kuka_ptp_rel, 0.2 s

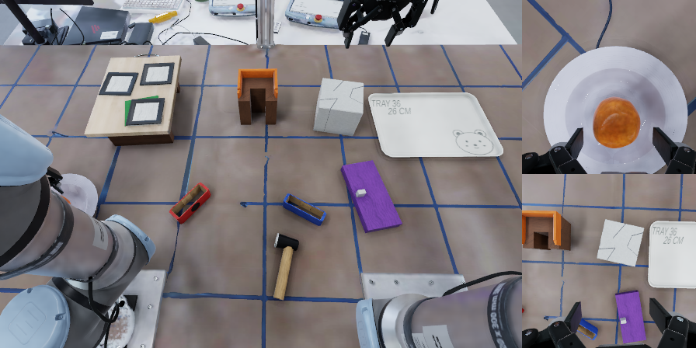R joints 92 -90 88 -96 -89 -2, 528 -211 358, 11 2 -99, 8 -100 -1, 82. L joints -32 -78 -141 -51 90 13, 279 571 80, 0 0 -100, 71 -70 0, 82. Camera 4 -2 725, 49 2 -87, 2 -100 -1

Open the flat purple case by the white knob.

L: PTP_REL {A1 0.00, A2 1.08, A3 0.84, A4 -1.92, A5 0.00, A6 0.01}
